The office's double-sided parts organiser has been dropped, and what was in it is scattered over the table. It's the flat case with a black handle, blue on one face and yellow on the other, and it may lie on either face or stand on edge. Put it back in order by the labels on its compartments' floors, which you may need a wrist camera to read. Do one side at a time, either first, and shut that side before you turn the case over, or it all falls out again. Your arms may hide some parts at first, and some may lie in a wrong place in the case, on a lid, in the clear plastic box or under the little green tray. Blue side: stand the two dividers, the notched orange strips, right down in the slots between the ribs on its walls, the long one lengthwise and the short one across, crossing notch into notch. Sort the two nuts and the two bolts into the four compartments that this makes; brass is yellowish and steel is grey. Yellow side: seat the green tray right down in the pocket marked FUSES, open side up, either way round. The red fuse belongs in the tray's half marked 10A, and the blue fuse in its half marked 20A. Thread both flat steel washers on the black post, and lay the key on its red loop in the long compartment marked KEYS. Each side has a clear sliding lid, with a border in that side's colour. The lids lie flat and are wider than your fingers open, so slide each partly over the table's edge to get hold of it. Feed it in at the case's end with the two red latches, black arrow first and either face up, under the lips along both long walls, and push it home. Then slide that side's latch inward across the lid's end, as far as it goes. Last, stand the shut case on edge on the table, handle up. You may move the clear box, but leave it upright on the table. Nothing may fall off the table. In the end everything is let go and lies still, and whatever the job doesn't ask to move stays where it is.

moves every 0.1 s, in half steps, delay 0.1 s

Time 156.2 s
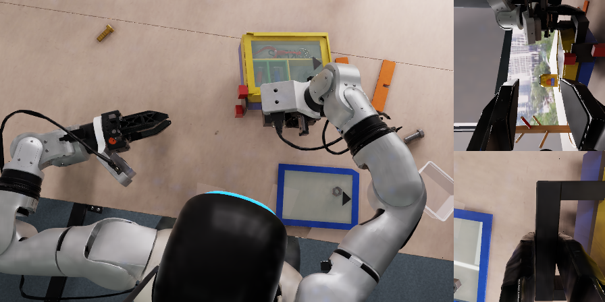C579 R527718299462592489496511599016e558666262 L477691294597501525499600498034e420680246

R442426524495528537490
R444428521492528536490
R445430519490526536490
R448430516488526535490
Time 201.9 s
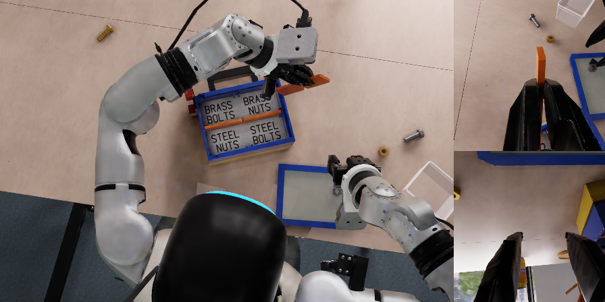C579 R551713280491586550401490501037e576654223 L536694310577561480481492402005e467664292

R506528436447502491500 L467514489522530523496
R506528436447502491500 L465516490522530523496
R505528434445502492500 L466516491522528523496
R504522451461502495500 L466516491524528524496
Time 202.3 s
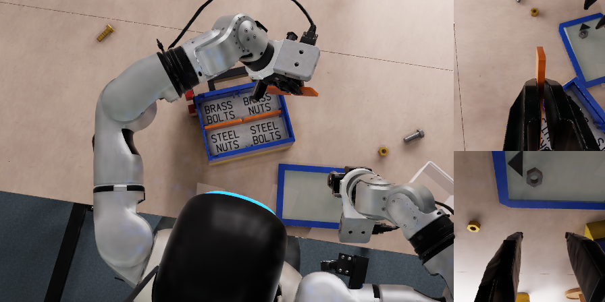C579 R552716271498597525400497503037e576654227 L531695306563573475462501408005e467660292

R503514470479502498500 L466516491524530524496
R503510482489502499500 L466518491522530523496
R500508487494500500500 L467518493522530523496
R498508488494500500500 L467520493522530523496
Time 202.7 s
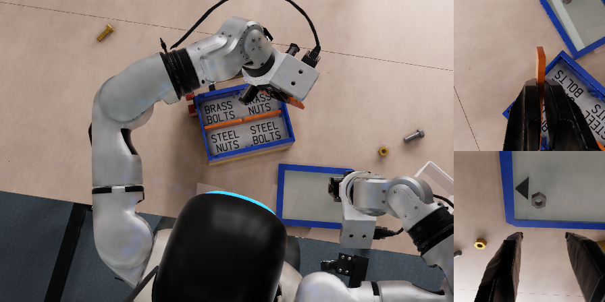C579 R553717268500599515400500504037e576655229 L526698303547584474443506418005e467658291

R499508490 L467520493523530522496
R500506492 L467522493523530520496
R498504494 L467522493523530520496e494500500
R499504496 L469522495523532520496
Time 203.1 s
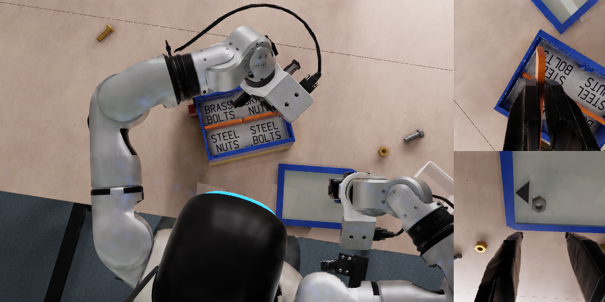C579 R553717267500599513400500504037e576655230 L521701300531592477426508433005e466656291

L469522495522532518496
L471524494522532518496
L469526493522532518496
L471526494520530517496
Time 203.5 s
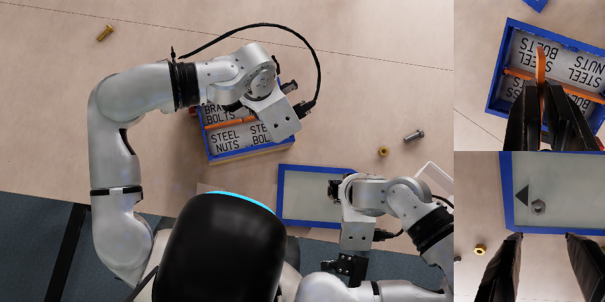C579 R552718267500599512400500504037e576655230 L516704298516597484413506451005e466655291

L475524495517526516496
L481520499514520512496
L486512502509512508496
L490510501508510506496
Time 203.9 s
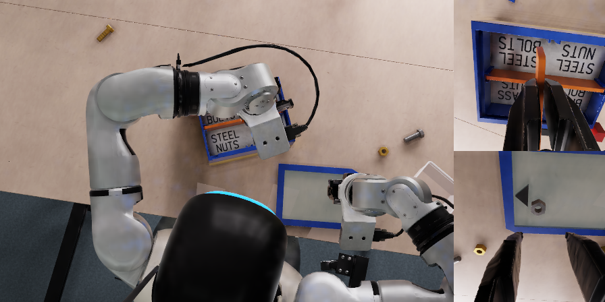C579 R553718267500599512400500504037e576655230 L512708296505600491406502467005e466654291

L490510501508510506496
L488512502510510505496
L488514502511512507496
L489512503508510506496
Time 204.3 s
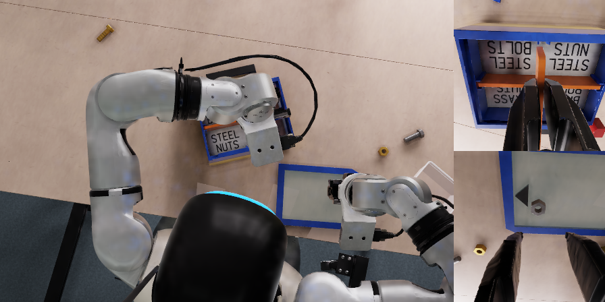C579 R552718267500599512400500504037e576655230 L510709294500600495403499475005e466654291

L494508506505504503496
L497506505e502492499
L500504506e502492499
L499504504
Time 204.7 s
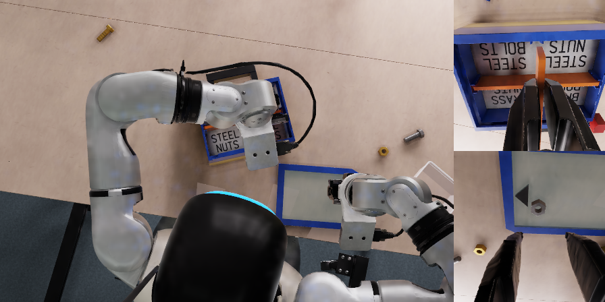C579 R553718267500599512400500504037e576655230 L509710295498600499402498480005e466653291

L499506502
L501504504
L501502504
hold
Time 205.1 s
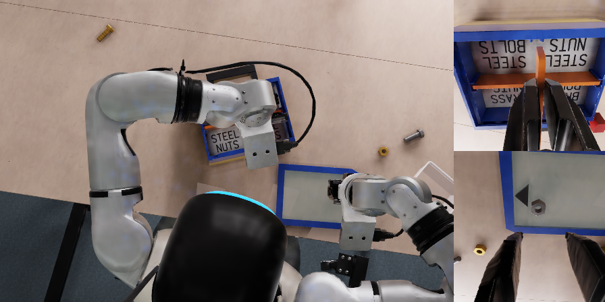C579 R553718267500599512400500504037e576655230 L509710295498600499402498479005e466653291

hold
hold
hold
L501506498502500499496
L503512495503500497496
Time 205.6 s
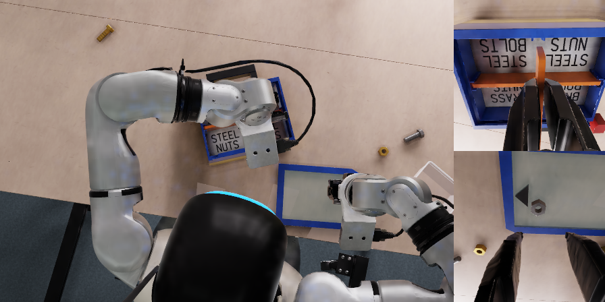C579 R553718267500599512400500504037e576655230 L510711295499600499402499478005e466653291

L501510496
L499504498
L499506502
L499514504
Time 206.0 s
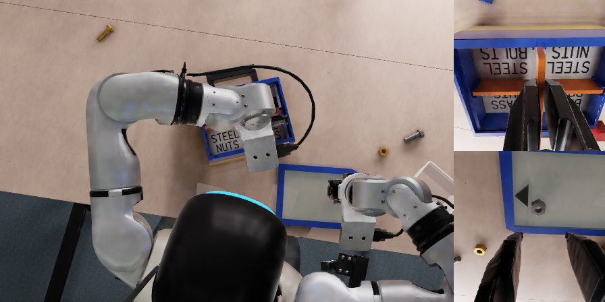C579 R553718267500599512400500504037e576655230 L510712294500600498402500479005e466654291

L499518504
L499520502
L498522501
L500520500
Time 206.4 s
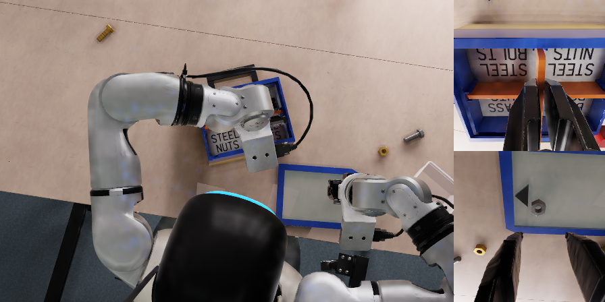C579 R553718267500599512400500504037e576655230 L510715294500600499403500477005e466655291

L501520502
L501522502
L501520502
L501518502
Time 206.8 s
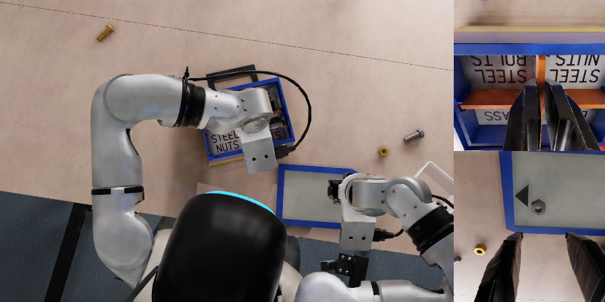C579 R553718267500599512400500504037e576655230 L510719294500600499403500477005e467657291

L501512502
L501514502
L500514500
L501514502
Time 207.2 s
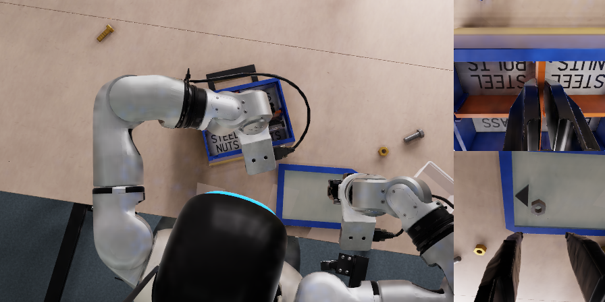C579 R553718267500599512400500504037e576655230 L510721294500600499403500477005e467658291

L501510502
L501510502
L500510500
L500510500
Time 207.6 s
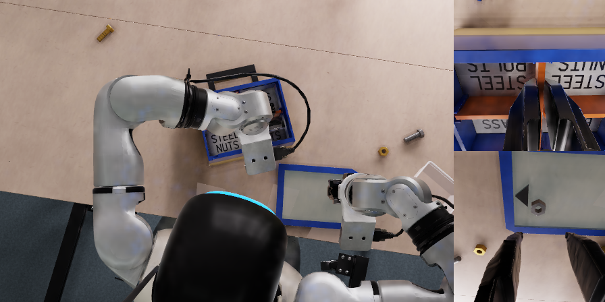C579 R553718267500599512400500504037e576655230 L510721294500600499402500478005e467659292

L498510501
L500510500
L500510500
L500510500
L500510500
L500510500
L500510500
L498510501
L498508501
R502520501500502500500 L500510500
R503538503 L500510500
R504534505 L500510500
R504530507502502499500 L500510500
R504528505 L500510500
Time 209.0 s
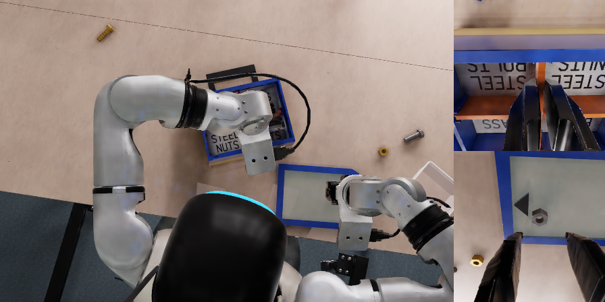C579 R553723267500599511400500504037e576658231 L510721294500600499402500478005e467659292

R503530503 L500510500
R504520505 L500510500
R502516506 L500510500
R501516504 L500510500
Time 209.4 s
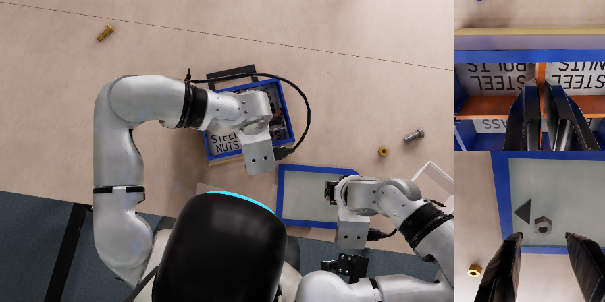C579 R553727267500599511400500505037e576660232 L510721294500600499402500478005e467659292

R501516502502502501500 L500510500
R501516502 L498510501
R501516504 L498510501
R501512504 L500510500
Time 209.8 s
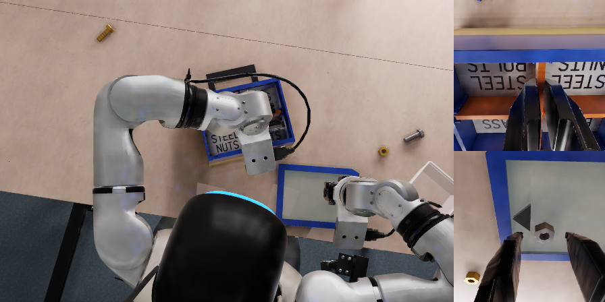C579 R553730267500599512400499506037e576661233 L510721294500600499402500478005e467659292

R501506502 L500510500
L500510500
L500510500
L500510500
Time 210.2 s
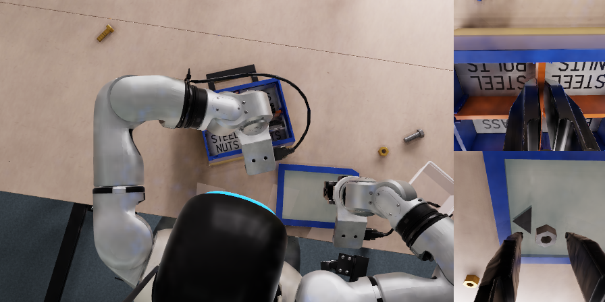C579 R553731267500599512400500506037e576662233 L510721294500600499402500478005e467659292

L500510500
L500510500
L500510500
L500510500
L500510500
L498510501
L498510501
L500510500
L500510500
R500500500500500500463 L500510500
R500500500500500500463 L500510500
R500500500500500500476 L500510500
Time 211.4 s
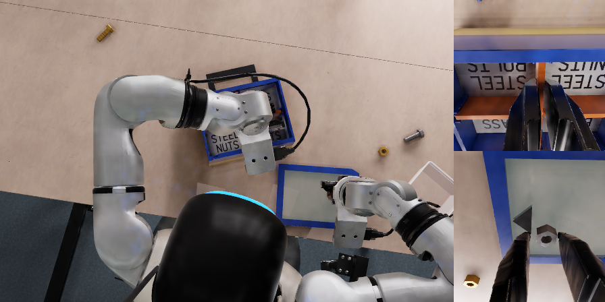C579 R553732267500599512400500506020e576662233 L510721294500600499402500478005e467659292

R500500500500500500485 L500510500
R500500500500500500485 L500510500
R500500500500500500485 L500510500
L500510500
L500510500
L500510500
L500510500
L498510501
L498508501
L500510500
L500510500
L500510500
L500510500
L500510500
L500510500
L500510500
L500508500500500500514
L500510500500500500513
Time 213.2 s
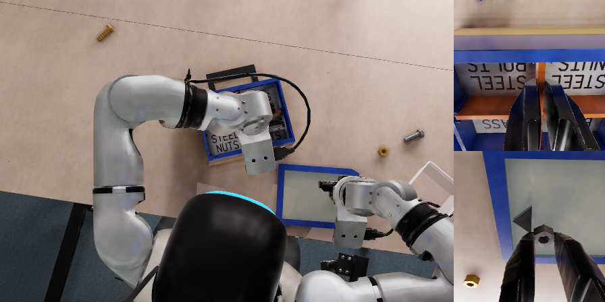C579 R553732267500599512400500506016e576662233 L510721294500600499402500478006e468659292

L498506501501500502509
L499498504
L501496502
L501496502
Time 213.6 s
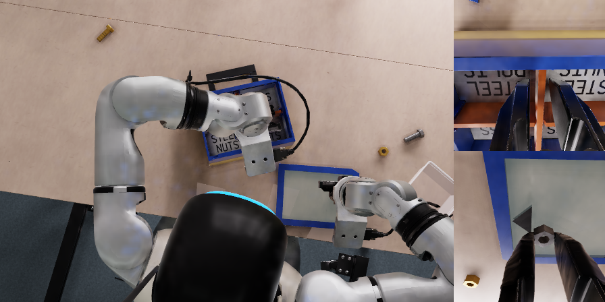C579 R553732267500599512400500506017e576662233 L510723294500600499402499478016e468660292

hold
hold
L498470501501500498500
L499442502501498498500
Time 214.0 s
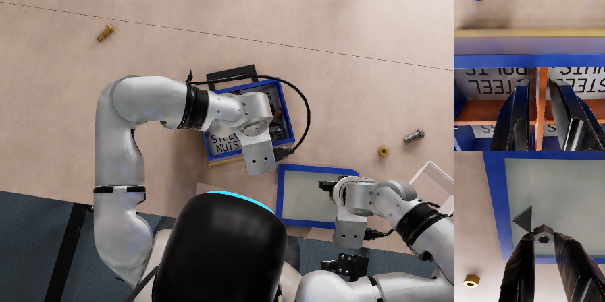C579 R553732267500599512400500506017e576662233 L510722294500600500402500478016e467659291

L489434505499482490500
L481446506495468485500
R493472504500498500490 L471466509497458482500
R483446507498496501490 L476476509498458480500
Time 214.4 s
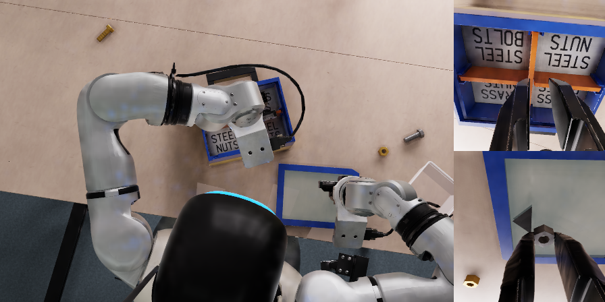C579 R554731268501599513400500506017e576661234 L507713297504600502406505467016e462654290

R459440517499490502490 L476486511500456479500
R439450520499486504490 L475490514500456479500
R428462526499484504490 L473494514498456480500
R427462528499486504490 L472494517498456480500e452518485
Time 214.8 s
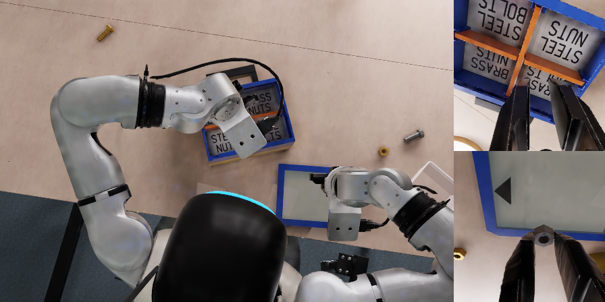C579 R547723271499599513400499499017e575659238 L502710299515599505419515444016e453653289

R428464530499488502490 L472496517500456479500e454520485
R431464533499490502490 L473492521502456479500
R431466535499492502490 L474490525502456479500
R432466537498492501490 L472494525500456479500
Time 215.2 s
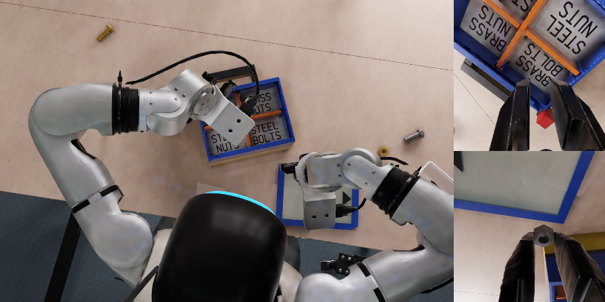C579 R534718276497599511401498489017e570659248 L496709303524596511439524424016e445656286

R432466537500492500490 L469498530500456479500
R432466537500494500490e449496553 L468498533502456479500
R432470537500496500490e446496550 L465500538502456480500
R429470540502496501490 L465500542501454481500
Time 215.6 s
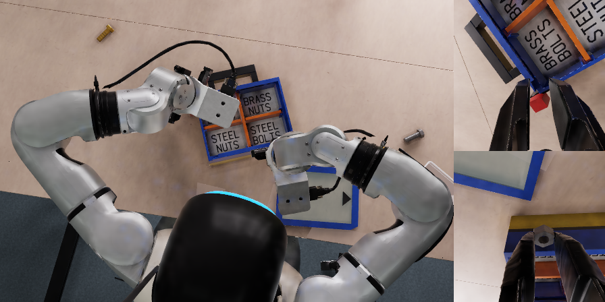C579 R522714281497600509402499482016e562658258 L491709308531593519464530412016e439657282

R427470543504496501490 L462502547501454481500
R427474541504496501490 L461502550501454481500
R427476541505498503490 L461502550502454480500
R427476543505498503490 L461500550502454480500
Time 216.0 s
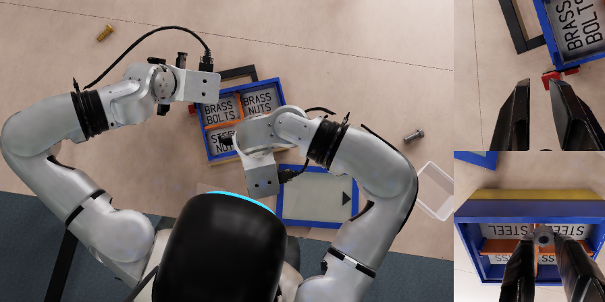C579 R509711287498599510403500478016e550658266 L484710316533590528492533406016e435659279

R453508531 L458500548502454480500
R478540517 L459500550502454480500
R499564511 L458502548502454479500
R500572508 L456502549502452479500
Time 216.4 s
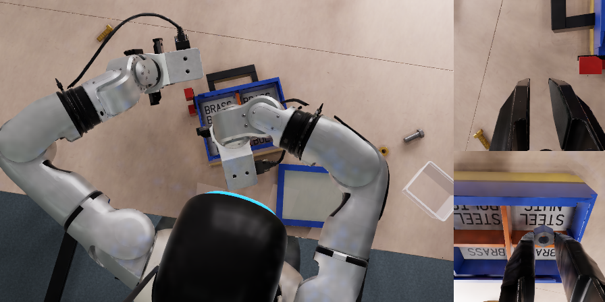C579 R501715290496599510403499476016e543660269 L477711324533586538520533408016e433660277

R501544510 L451502546504452478500e489520491
R501514510 L451502544504452478500e489520491
R501496510 L451498544506454477500
R500496508 L451492546508454477500
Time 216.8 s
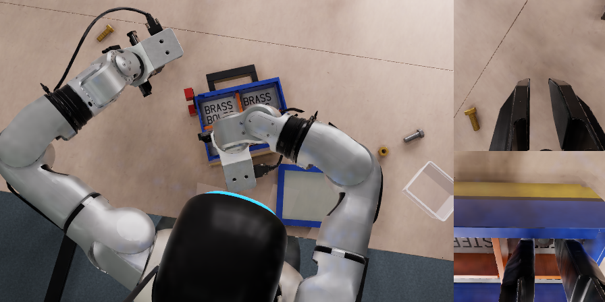C579 R501723290496599510403499476017e542665269 L469714330530583547548530418016e432663276

R500496508 L447500539505456475500
R500496508 L442504536505454475500
R500496506 L437504534505454475500
R499496504 L436504532507454475500
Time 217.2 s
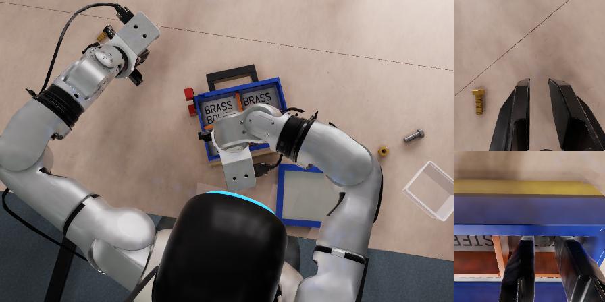C579 R501723291496599511403499477017e542665269 L460716336527578556571523433016e430665274

R498496501 L431504529507454475500
R498496501 L431504529507454475500
L433502527507458475500
L440502522506462479500
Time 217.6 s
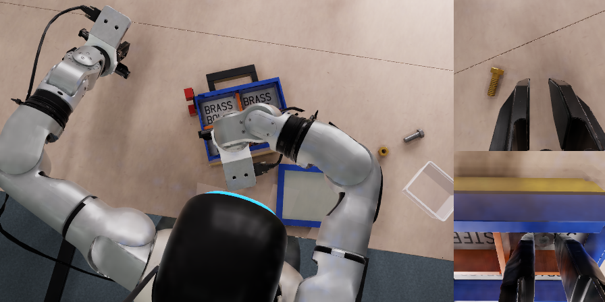C579 R501723292497599512403499477017e542665269 L450718340521574564588514454016e429667273

L453504518505470482500
L470500511505480488500
L471500509503484491500
L473500508503484491500
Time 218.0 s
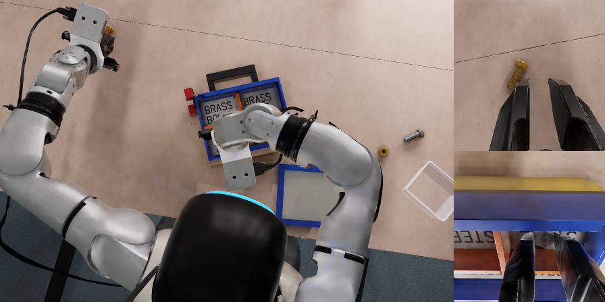C579 R501723292497599512403500477017e542665269 L443719343518571568595507468016e429668273

L471500509503484491500
L476502505502486491500
L476502505502486493500
L476502505502486493500
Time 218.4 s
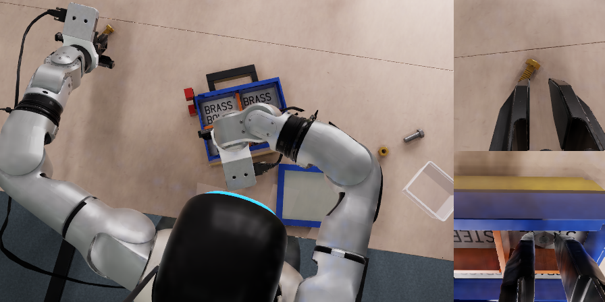C579 R501722292497599512403499477017e542665269 L440720344515569570597503476016e429669272

L476502505502486493500
L480500504501490496500
L486498502501492498500
L489498499
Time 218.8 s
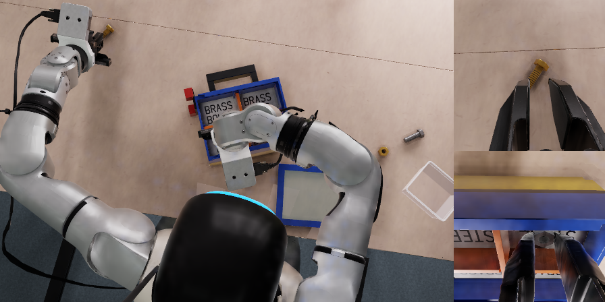C579 R501722292496599512403499477017e542665269 L437721345513569571598501481016e429670273

L494498500
L491498498
L491498498
L494498500
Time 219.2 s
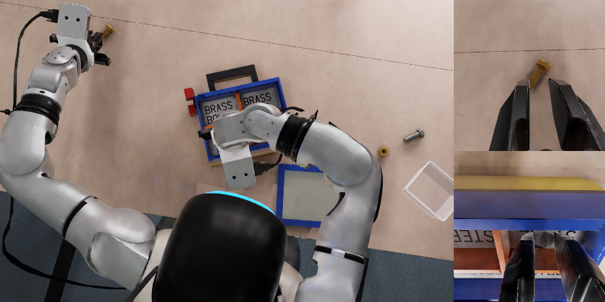C579 R501722292496599512403499477017e542665269 L437721345513569572598500482016e429670273

L494496500
L496498501
hold
hold
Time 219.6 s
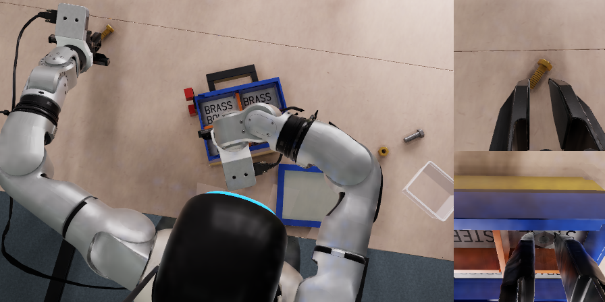C579 R501722292496599512403499477017e542665269 L437720345513568572599500483016e429670273

hold
L501520510504504499524
L501536518506506498524
L499536517506506500515
L495534512503504503500
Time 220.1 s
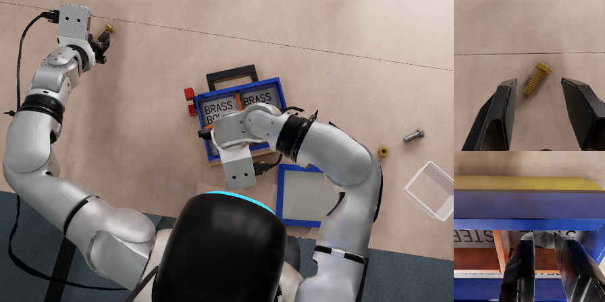C579 R501722292496599512403499477017e542665269 L437724347515566573598498482038e431673274

L497528511
L501532510502504501500
L498526507
L500522506
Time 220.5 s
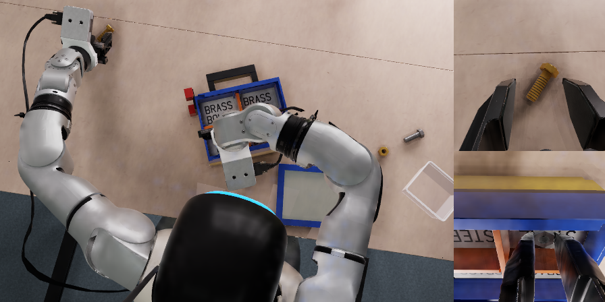C579 R501722292496599512403499477017e542665269 L437728349516564575598498481039e434677276

L502520506
L503520503
L501520504
L501520504
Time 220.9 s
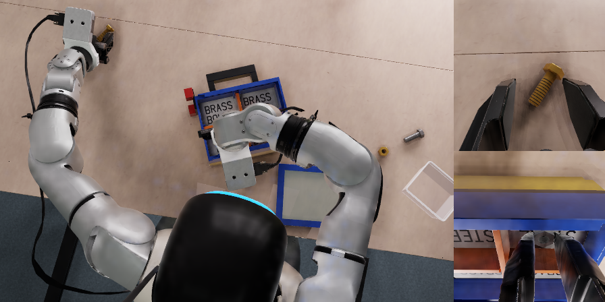C579 R501722292496599512403499477017e542665269 L437731351516563576598498481039e437680278

L502516501
L499512498
L503506497
L503508497
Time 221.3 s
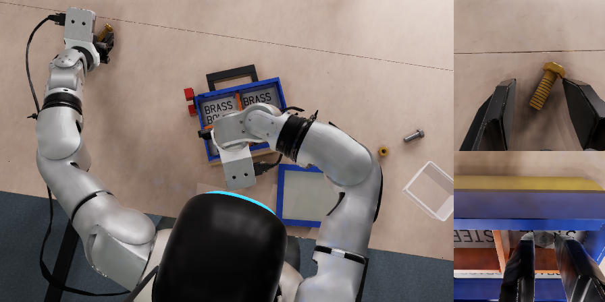C579 R501722292496599512403499477017e542665269 L437732351516563576598498481039e439681279

L506506498
L503506497
L506506498
L506504498
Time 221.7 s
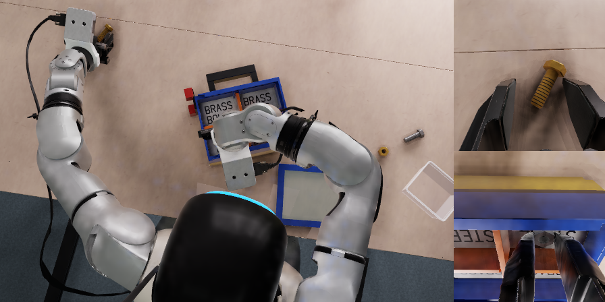C579 R501722292496599512403499477017e542665269 L437733351516564575598499481039e439681279

hold
hold
hold
L500502500500500500461
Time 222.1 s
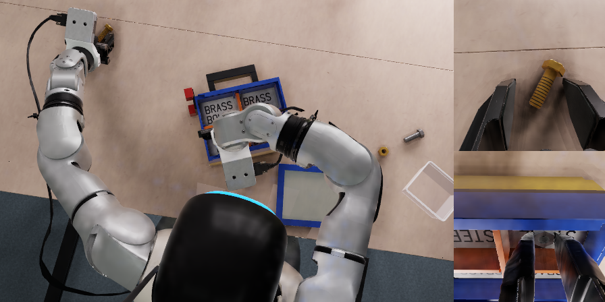C579 R501722292496599512403499477017e542665269 L437733351516564575598499480039e439682279

L500502500500500500461
L499502498498500501474
L496500499499500502491
L496500499499500502491
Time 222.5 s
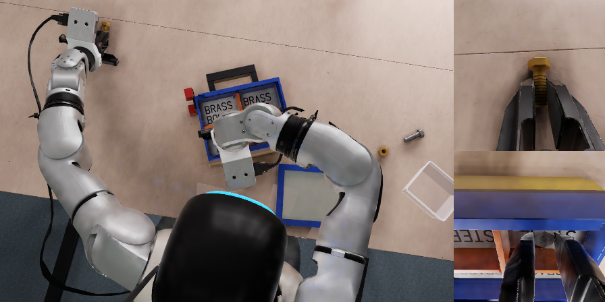C579 R501722292496599512403499477017e542665269 L438733351517564575598499479010e439682279

L498500499500500500491
L498500499
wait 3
R500500500500500500514 L506476494496502501492
R500500500500500500508 L515452487494504502492
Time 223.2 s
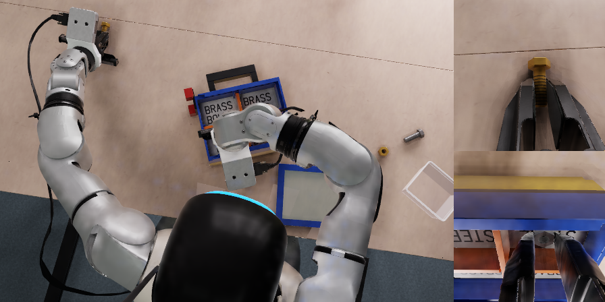C579 R501722292496599512403499477017e542665269 L437733351516564575598500479010e438681279

R502474499500500500506 L543450477488512502491
R502446499 L573458474487518498491
R515438487495514506500 L581470465484522501491
R527446471492526509500 L579470466484522501492
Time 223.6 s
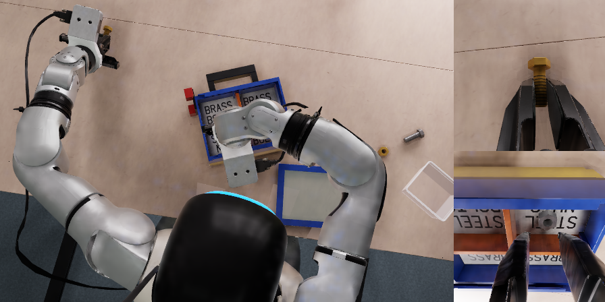C579 R503717293497599514402500479025e544662269 L442727346518572567596501473010e433674276

R541468464489536512500 L579468464486524502492
R540482461489538512500 L577470464488526502492
R543492462489540512500 L574468461492528500492
R545496461489542512500 L574466463494530500492
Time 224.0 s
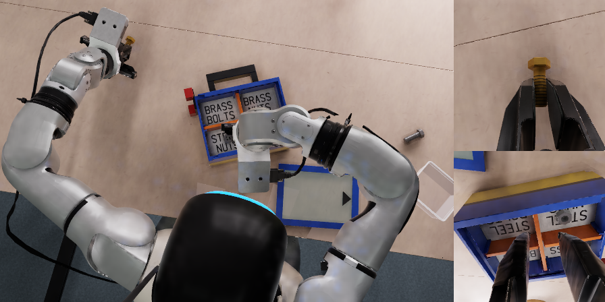C579 R511711288494599510400494500025e553658264 L453723338525579557591501460010e431669275

R545500463489542512500e552488459 L574464463498532499492
R545502463489542512500e547488456 L575462465501532498492
R548510465486542508500 L574460463504534499492
R548512467486542508500 L575456465505534496492
